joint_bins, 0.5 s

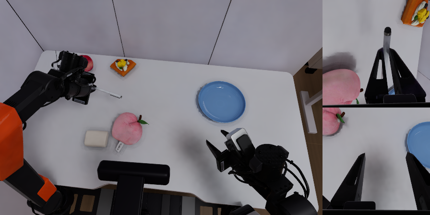R joints 28 56 -48 19 7 -5, 207 -197 224, 71 52 -48, 60 -80 2, 52. L joints -18 101 -88 42 4 -93, 382 227 146, 51 -10 -85, 83 -19 52, 8. Camera 12 -49 809, 43 3 -90, 9 -100 1

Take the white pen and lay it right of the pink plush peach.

148 169 94 141 134 117 109 84 121 142 118 150 104 0
